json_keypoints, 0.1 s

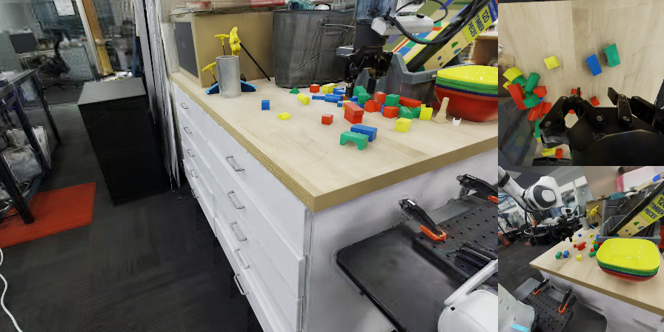R 449 11 109, 5 2 -100, 7 100 2, 64. Camera -94 569 306, 81 -34 -48, -42 -90 -6
{"arm": {"points": [443.6, 8.7, 228.5, 446.5, -30.8, 107.7, 452.4, 52.9, 109.6]}}

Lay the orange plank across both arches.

{"arm": {"points": [510.5, -34.2, 218.2, 495.8, -74.1, 98.4, 524.4, 5.0, 98.0]}}
